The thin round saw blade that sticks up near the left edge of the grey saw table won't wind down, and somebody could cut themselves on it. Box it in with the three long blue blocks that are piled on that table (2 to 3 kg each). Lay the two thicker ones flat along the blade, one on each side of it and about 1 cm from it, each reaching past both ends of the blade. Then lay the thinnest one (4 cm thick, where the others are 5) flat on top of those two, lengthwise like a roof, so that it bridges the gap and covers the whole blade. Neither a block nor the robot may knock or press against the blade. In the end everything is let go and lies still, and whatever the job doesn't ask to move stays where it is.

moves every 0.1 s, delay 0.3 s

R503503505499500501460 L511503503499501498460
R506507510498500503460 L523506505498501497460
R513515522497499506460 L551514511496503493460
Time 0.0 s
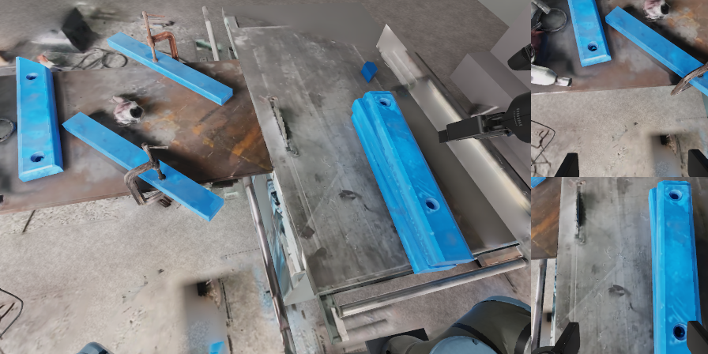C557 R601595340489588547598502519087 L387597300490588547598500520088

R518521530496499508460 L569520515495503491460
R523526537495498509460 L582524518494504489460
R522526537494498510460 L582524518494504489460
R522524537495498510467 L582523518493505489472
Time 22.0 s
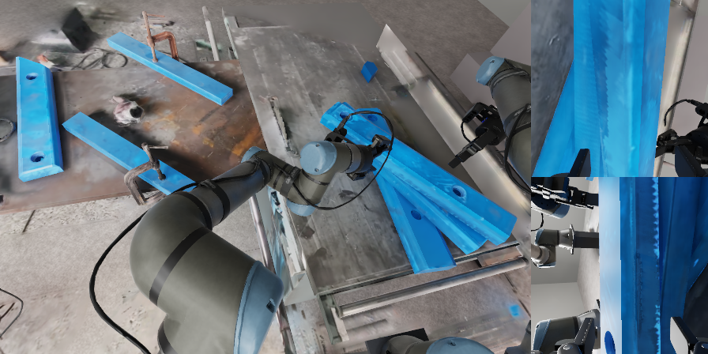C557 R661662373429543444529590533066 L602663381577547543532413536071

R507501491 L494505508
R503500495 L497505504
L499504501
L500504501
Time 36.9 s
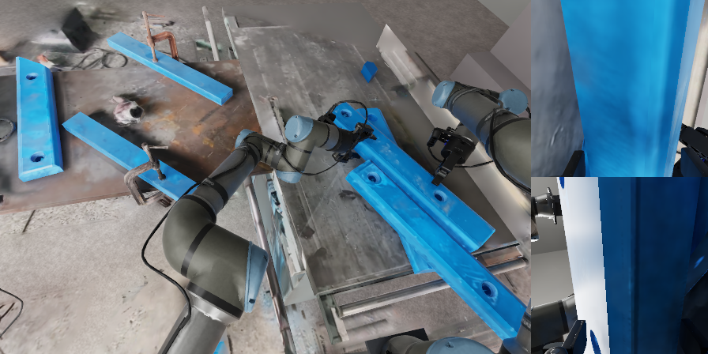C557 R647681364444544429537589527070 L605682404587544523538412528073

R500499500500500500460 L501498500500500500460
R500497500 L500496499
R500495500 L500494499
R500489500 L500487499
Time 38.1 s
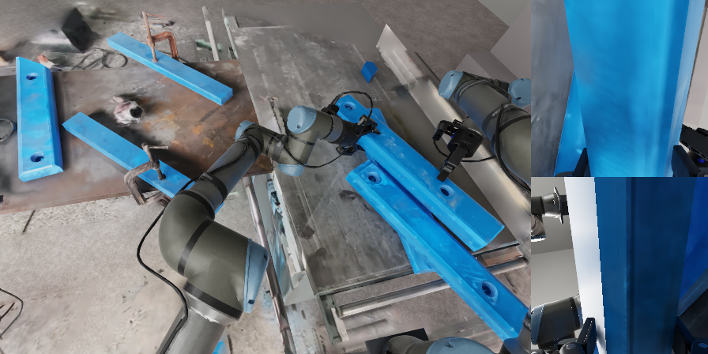C557 R647671364444544429537589526063 L605672404586545523538412529066

R500495500 L501493499
R500497501 L500495499
R500497501 L501496500
R500498501 L501496500
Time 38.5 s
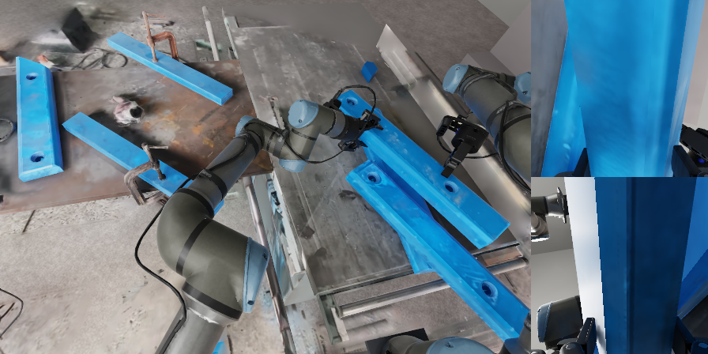C557 R647667363444544429537589526063 L605668404586545523538412529066

L501497500
hold
hold
R495499500 L497498500501501500490
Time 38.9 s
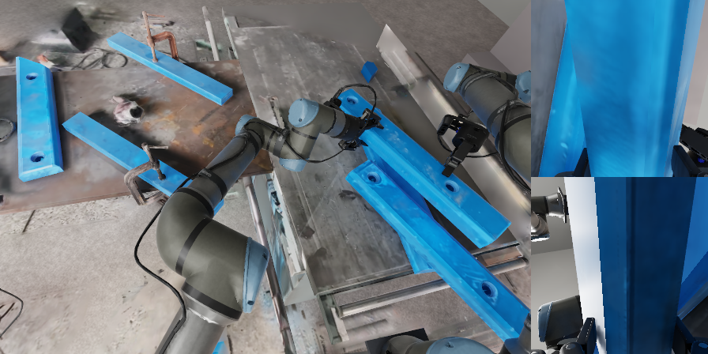C557 R647666364444544429537589527063 L605667404586545523538412529066

R490497500500501500490 L493496501
R477492501500503500490 L481491503501503500490
R467487501500504500490 L473486505500504500490
R452487502500505500490 L460485507500506500490
R446489502500505500490 L455487509500506500490
R439494502500506500490 L449492510500506499490
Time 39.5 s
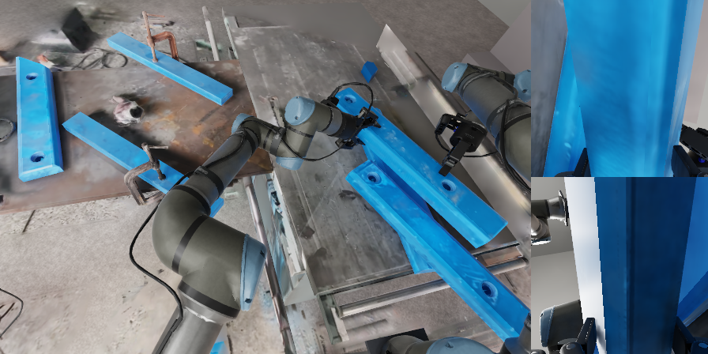C557 R642665364443544430537589526063 L601666405587545522539412527066

R439497502500506500490 L449495510500506499490
R437500501500507500490 L449498509500507499490
R437500502500507501490 L449497509500507500490
R437500502500507500490 L449497509500507500490
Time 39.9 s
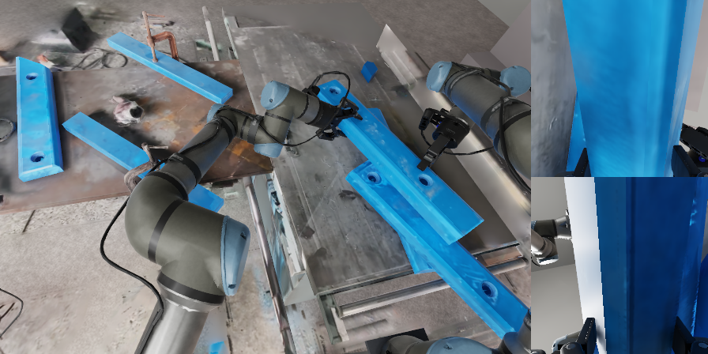C557 R623662364439544434539589523063 L585663409588545515540412525066

R438499503500506500490 L449497509501506500490
R438499503500506500490 L449497509501507499490
R438500503500506500490 L449497509500507500490
R437500503501507501490 L449497509500507500490
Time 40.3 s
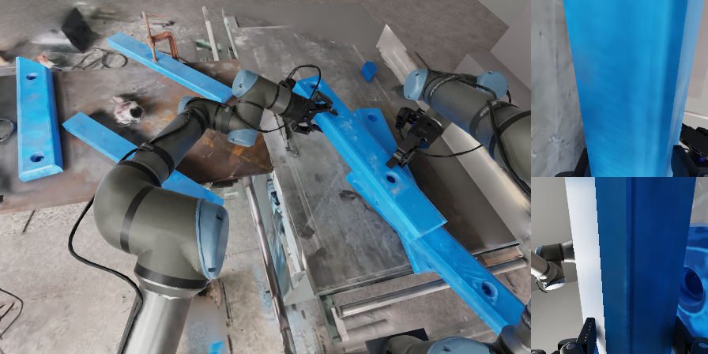C557 R600662365433544440541589520063 L566663412589545508542412522066

R437500503501507500490 L450497509500506500490
R438503503501506500490 L450500509501506499490
R439506504500505500490 L450504509500505499490
R441513504500504500490 L451510508500504499490
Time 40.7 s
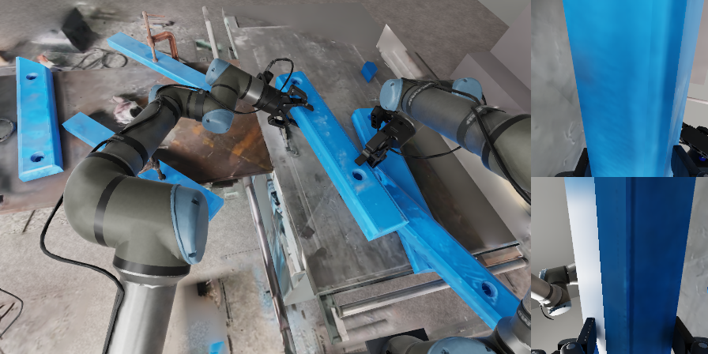C557 R578662366429544445542589517063 L548663415589545500544412518066

R443517504500504501490 L451516507500503499490
R443521504500504500490 L451520506500503499490
R443522504500503501490 L451521506500504500490
R452528504499503500490 L459528506499503500490
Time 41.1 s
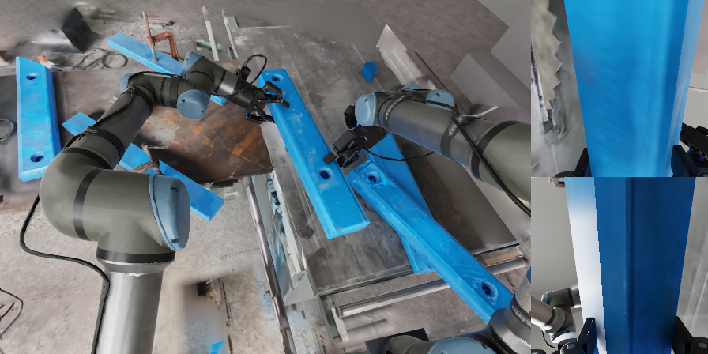C557 R557664367426544450543589514063 L529665419589545495545412515066

R462534503 L468534504
R480539502 L484541502
R491539501 L493539500
R500533500 L501534499
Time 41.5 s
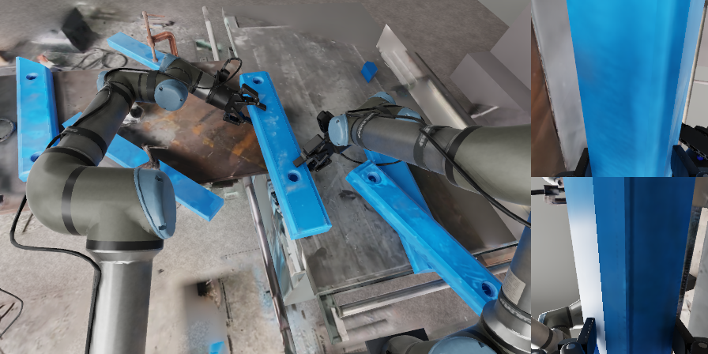C557 R538673369424544452543589513063 L513673421589545492545412513065

R500526500 L501527499
R500516500 L501517499
R500511500 L501512499
R500505500 L501506499
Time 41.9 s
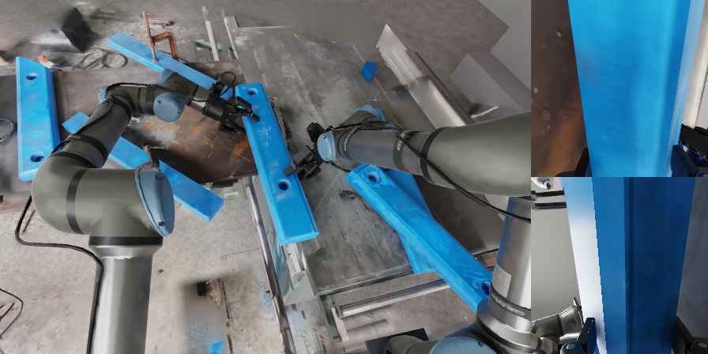C557 R535684369424544453544589512063 L510684421589545492545412513065

R500503500 L501505499
L501503499
L501503499
L501503499
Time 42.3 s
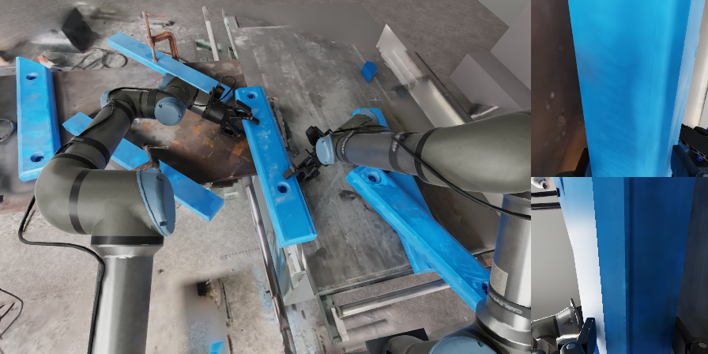C557 R535688369424544453544589512063 L510688421589545492545412513065

L501503499
L501503499
L501503499
R501502501500501500514 L501503499500501500514
R501502501500501500505 L500503499500501500505
R503501501500501500505 L498503498500501500505
R500500500 L500500500
R500500500 L500500500
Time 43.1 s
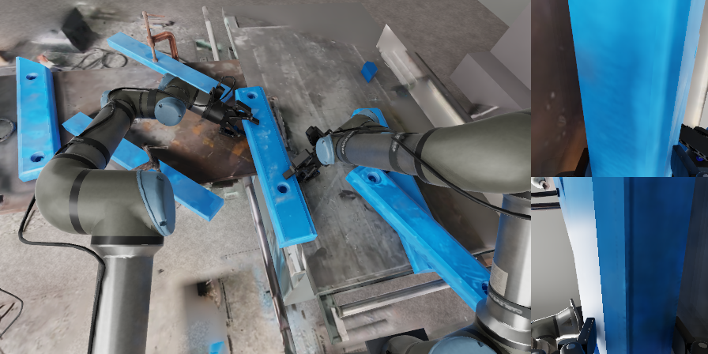C557 R535688369424544453544589512065 L510688421589544491545412513068

R501501500 L500501500
R501502500 L500504501
R501503500 L500505501
R500504500 L499505500
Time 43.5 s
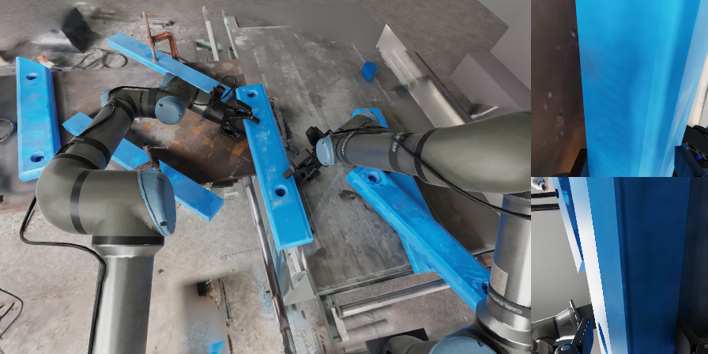C557 R535689369424544453544589512068 L510688421589545491545412512071

R500505500 L499505500
R500505500 L499505500
R500504500 L499504501
R501504499 L499505500
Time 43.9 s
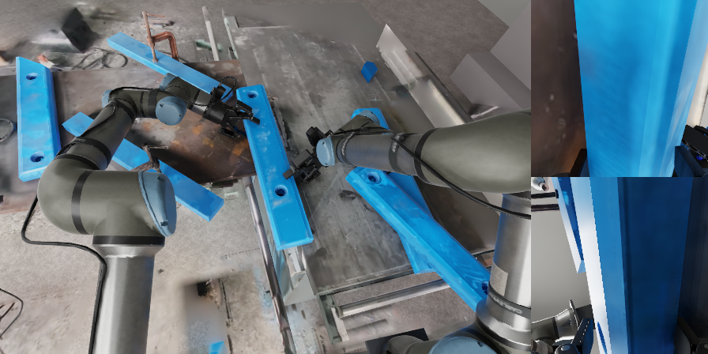C557 R535689369423544453544589512068 L510689421589545491545412512071

R501503498 L499505500
R502502497 L499505500
R502501497 L499505500
R502501498 L499505500
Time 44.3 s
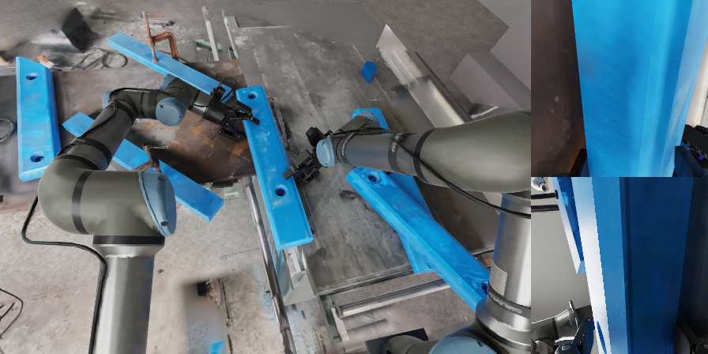C557 R535689369423544454543589512068 L510690421589545491545412512071

L499505499
L499505499
R502501500 L497504499
R504501501 L495504498
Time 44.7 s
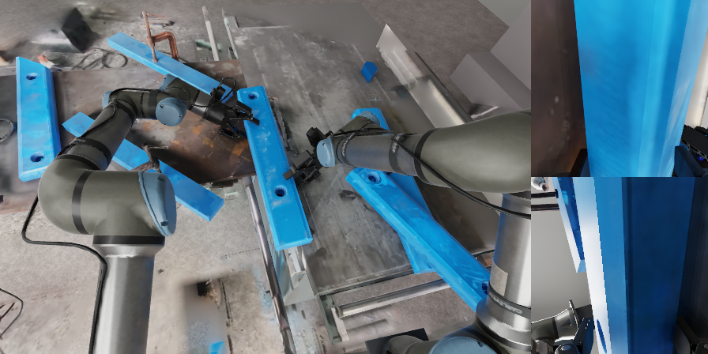C557 R535689369423544453543589512068 L510690422589545491545412512070

R507501501 L493504497
R508501502 L491505497
R505501501 L492505498
R503501501 L494505499
L495505499
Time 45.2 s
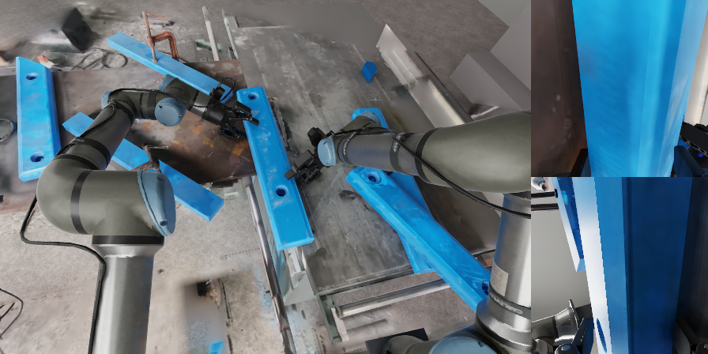C557 R536689369423544453544589512068 L509690421589544491545411512070

L496505499
L496505499
L496505499
L496505499
L496505499
R502501500 L494505499
R504501501 L492505498
R506501501 L490505498
R507501502 L490505497
R504501500 L493505498
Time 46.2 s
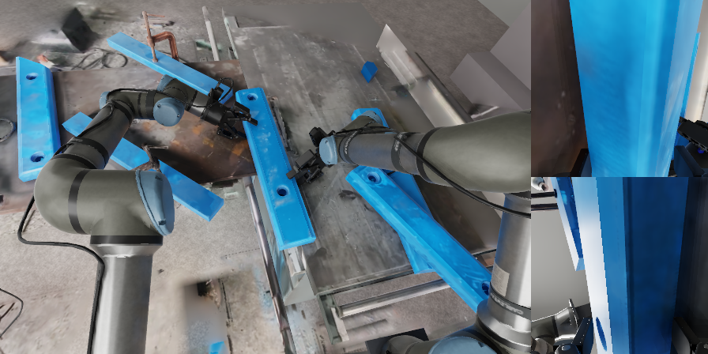C557 R538689369423544453544589512068 L508690421589544491545411512070

R502501500 L494505498
R500500500 L500500500500500500500
hold
L501499500
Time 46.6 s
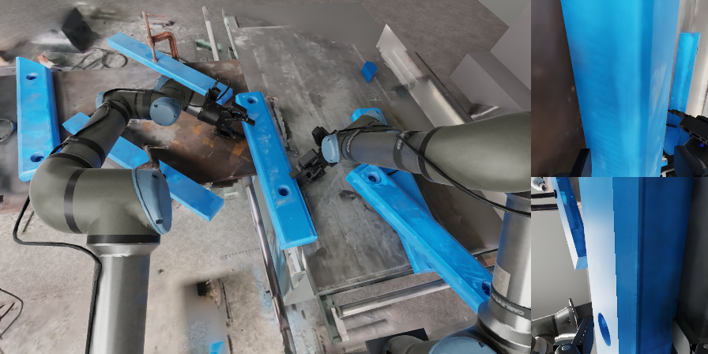C557 R539689370423544453544589512068 L506690420589544491545411512070

hold
hold
hold
hold
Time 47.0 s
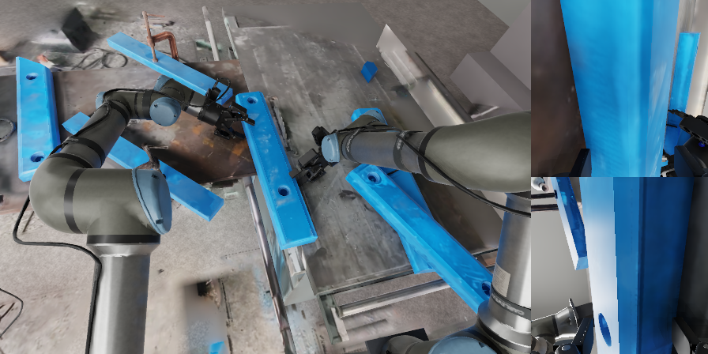C557 R539689370423544453544589512068 L506690420589544491545411512070

R505491501 L496497499
R509481502 L493494498
R511451503 L491482497
R508429503 L491473497
R512415503 L494464498
R518418503 L497463499
R541446489501499501500 L500462500
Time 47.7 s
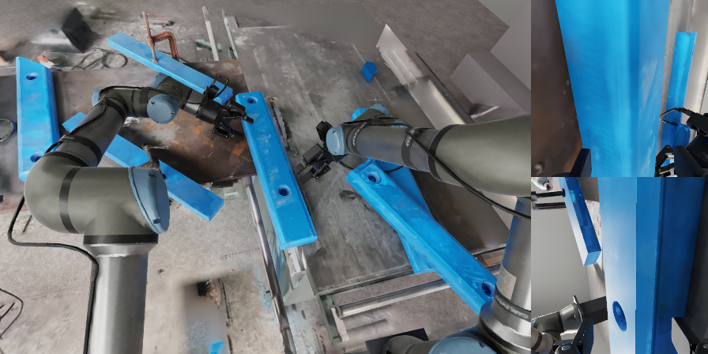C557 R542680371423544453544589511068 L504685420589544491545411512070

R559471475502498501500 L501462501
R574493463502498501500 L503464500501501501500
R575494462503498501500 L504467500502502502500
R576496461502498502500 L505479498508508506500
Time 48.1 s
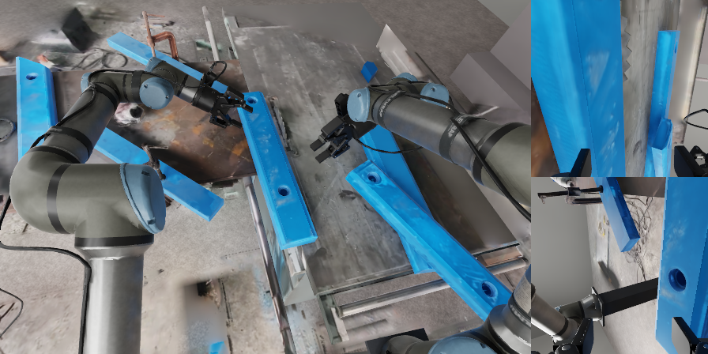C557 R552655369423544453543589512068 L503672420589544491545411512070

R576496461502497502500 L506490497513513510500
R576496462502497501500 L507501495517518513500
R576496462502497501500 L507507494517518514500
R576496461502498501500 L507508494518519514500
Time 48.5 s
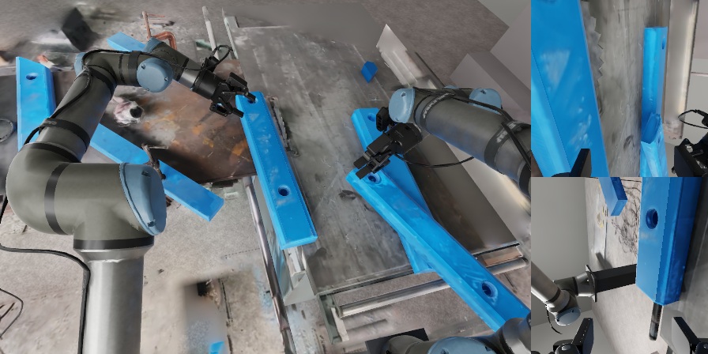C557 R579653355424544452541590516068 L505661420587548489549413504070

R576496461502498502500 L508508494518518514500
R576496461503498501500 L507507495517519514500
R576496461502497501500 L507507495517518514500
R576497461502497501500 L507504496518519514500
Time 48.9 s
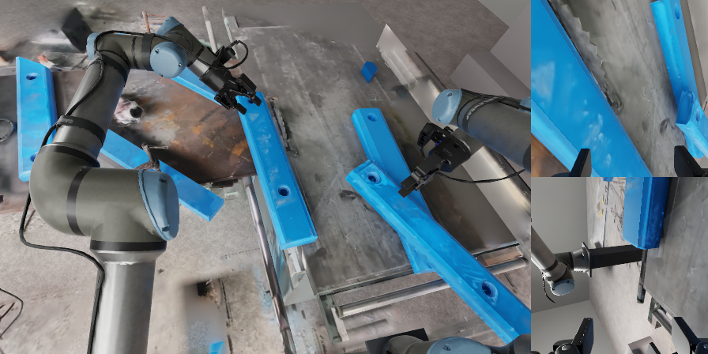C557 R606652341425543450539590519068 L508661418574565484560425473070

R576496462502497501500 L507508494518518514500
R576498462502498501500 L507502496519519514500
R575498461502498501500 L507502495518519514500
R569509455 L507502496518519514500
